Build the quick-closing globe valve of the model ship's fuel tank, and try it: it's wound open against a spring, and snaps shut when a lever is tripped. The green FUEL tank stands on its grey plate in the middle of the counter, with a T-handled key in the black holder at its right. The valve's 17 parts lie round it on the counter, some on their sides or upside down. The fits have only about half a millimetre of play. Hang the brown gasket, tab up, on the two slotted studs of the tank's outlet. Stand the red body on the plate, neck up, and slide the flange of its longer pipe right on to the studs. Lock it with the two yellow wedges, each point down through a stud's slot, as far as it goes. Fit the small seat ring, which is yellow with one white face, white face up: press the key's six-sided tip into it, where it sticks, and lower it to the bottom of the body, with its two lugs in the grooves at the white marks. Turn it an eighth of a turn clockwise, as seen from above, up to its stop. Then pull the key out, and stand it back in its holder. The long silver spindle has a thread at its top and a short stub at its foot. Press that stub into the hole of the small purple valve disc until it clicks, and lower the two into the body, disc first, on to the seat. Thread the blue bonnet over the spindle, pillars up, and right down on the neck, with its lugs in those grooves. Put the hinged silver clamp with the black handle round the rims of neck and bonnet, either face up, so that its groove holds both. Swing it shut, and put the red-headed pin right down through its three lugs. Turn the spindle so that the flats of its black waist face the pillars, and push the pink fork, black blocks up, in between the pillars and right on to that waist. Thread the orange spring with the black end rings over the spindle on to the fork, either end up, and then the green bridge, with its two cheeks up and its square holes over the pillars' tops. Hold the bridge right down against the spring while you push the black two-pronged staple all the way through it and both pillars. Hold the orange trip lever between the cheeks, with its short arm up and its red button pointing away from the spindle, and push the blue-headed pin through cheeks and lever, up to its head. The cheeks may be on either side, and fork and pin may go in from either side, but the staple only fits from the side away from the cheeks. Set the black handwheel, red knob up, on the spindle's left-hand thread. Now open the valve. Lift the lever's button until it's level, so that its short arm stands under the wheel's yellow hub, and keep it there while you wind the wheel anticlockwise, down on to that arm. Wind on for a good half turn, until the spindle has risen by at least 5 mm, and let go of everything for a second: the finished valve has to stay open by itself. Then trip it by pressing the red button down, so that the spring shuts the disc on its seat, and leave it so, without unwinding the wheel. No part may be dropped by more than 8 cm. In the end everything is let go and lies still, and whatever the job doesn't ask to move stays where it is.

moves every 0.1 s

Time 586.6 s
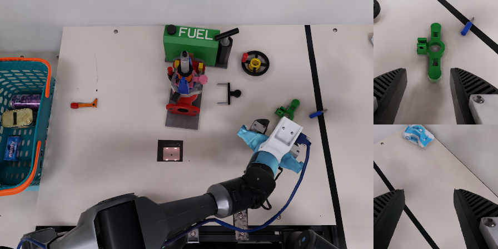C573 R603611275546570555578497437058 L554669294545563563581501441053

L505494497501503499500
L504495497
L502496499
L500496500
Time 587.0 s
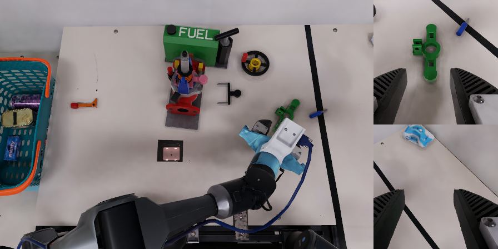C573 R603611275546570555578498437059 L555669294547563562580501439053

L500497500
L500497500
L500498500
hold
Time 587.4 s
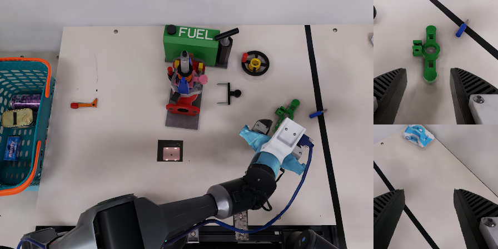C573 R603611275546570555578498437059 L555668294547562562579501439053

hold
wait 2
L504505506500500500491
L508510512500500500491
L511515516500500500494
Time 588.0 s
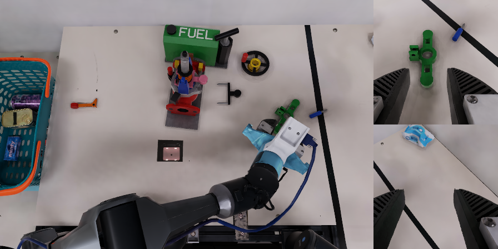C573 R603611275546570555578498437059 L558667294549561562578500438045

L509520516
L504519514
L503517512
L503514510
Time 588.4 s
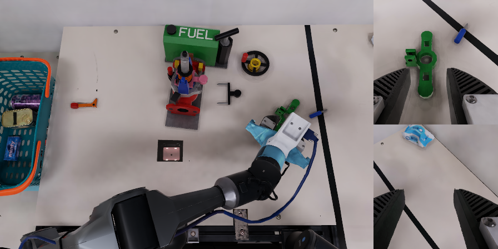C573 R603611275546570555578498437059 L560671298549561562578501438044

L503513509
L502513509
L502513509
L502513509
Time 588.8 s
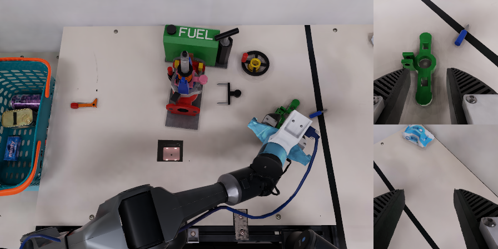C573 R603611275546570555578498437059 L562673300549561562578501438044

L501513509
L500511507
L498510505
L498509503
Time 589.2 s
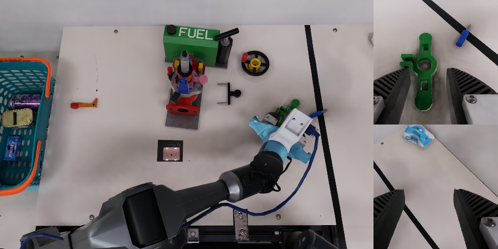C573 R603611275546570555578498437059 L562674301549561562578501438044

L498508503
L498508503
L498508503
L498507502
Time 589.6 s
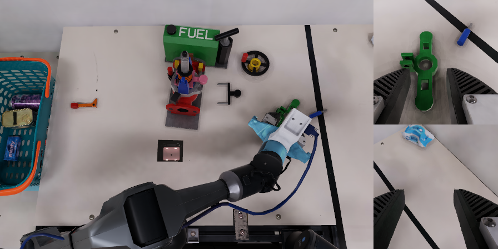C573 R603611275546570555578498437059 L562675301548562562579501438044

L498504502
hold
hold
hold
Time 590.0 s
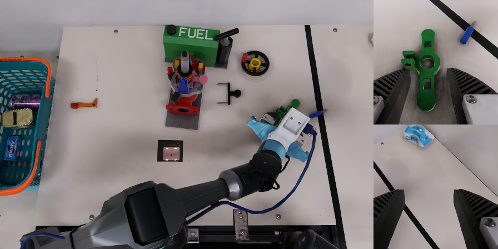C573 R603611275546570555578498437059 L562676302548562562579500439044

L500500500501500500460
L500500500501500500460
L500500500500500500469
L500500500500500500482
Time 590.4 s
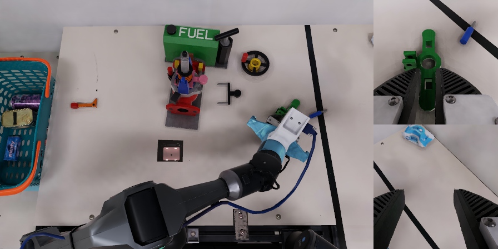C573 R603611275546570555578498437059 L562676302548562562579500439018

L500500500501500500482
L500500499500500500482
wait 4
L499491500
L499482500
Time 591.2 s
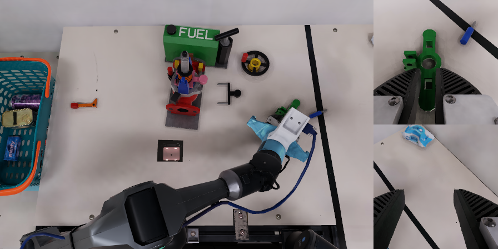C573 R603611275546570555578498437059 L562676302548562562579501439018

L496468502501499499490
L492455505501497498490
L493459506501497497490
L490459507501497497490
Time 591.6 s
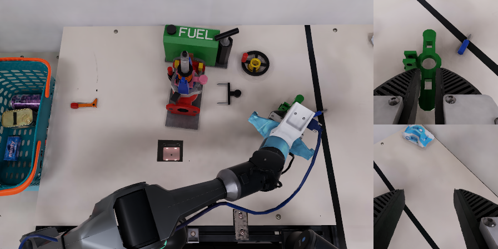C573 R603611275546570555578498437059 L561666302548561562579500439018

L486459509501496497490
L481456510501495498490
L484465508501495498490
L482465508501495498490
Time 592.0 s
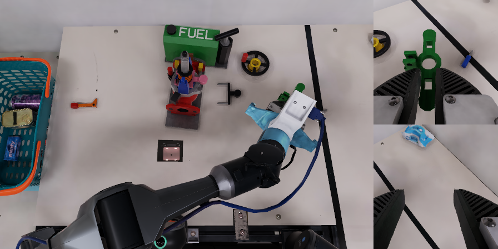C573 R603611275546570555578498437059 L557655305547559565582498442018

L479465507501495498490
L475461508501495498490
L481466507501496498490
L479465507501496497490
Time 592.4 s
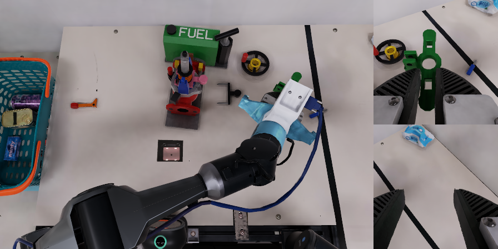C573 R603611275546570555578498437059 L551645307546558568584497445018

L476464506501496497490
L472461506501495497490
L478468506501495498490
L477468505501495498490
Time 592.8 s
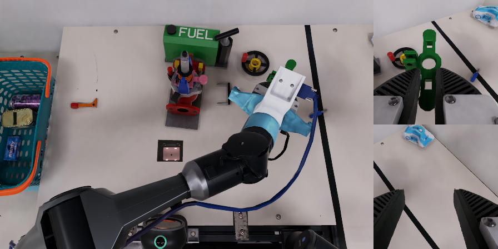C573 R603611275546570555578498437059 L544635309545555570586495449018

L474468504501495498490
L469464504501495497490
L476470503501496497490
R492506500500499504500 L473471504501496498490
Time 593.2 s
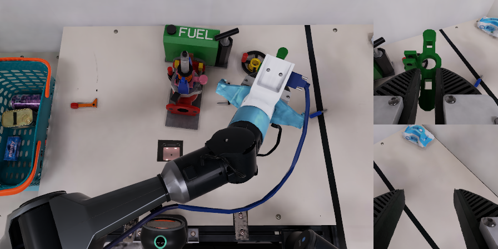C573 R603611275546570555578498437059 L537625310543553573588494453018

R483512501501498508500 L470471503500495498490
R477518501501497511500 L465469503500494498490
R480518499500498510500 L473474502500495498490
R476519498500497510500 L470476503500495499490
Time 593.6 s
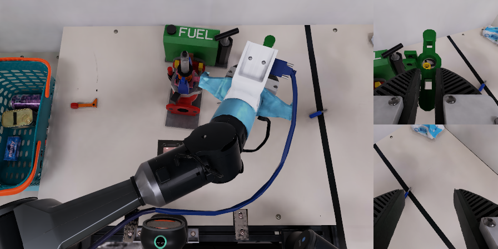C573 R598616277538573556579506439059 L528617311541552575590492457018

R471519497501497512500 L466477503500495499490
R466522497501496514500 L461477503499494499490
R472517497501497512500 L469480503500494499490
R469517497501496513500 L467483503499494500490
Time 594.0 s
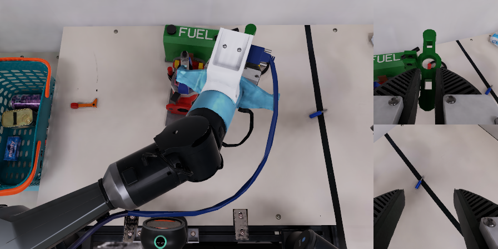C573 R590621277526576559579518441059 L518611313537552577592491463018

R464518497502496514500 L463487504498493501490
R463519497502496514500 L464490504498493502490
R460519499502495516500 L467494506497492502490
R457517501502494517500 L470498506497493503490
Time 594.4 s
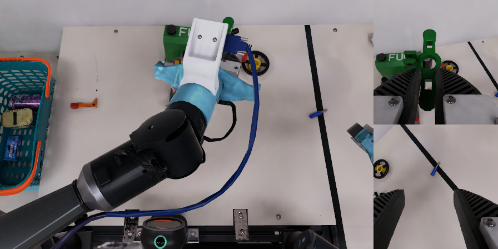C573 R579626277512578562577532445059 L508608314530554579595492470018

R462514501502494515500 L477500504497495503490
R460512504503493516500 L479501504497495503490
R457510506504492517500 L480501504497495502490
R464508505503492514500 L483500503498496502490
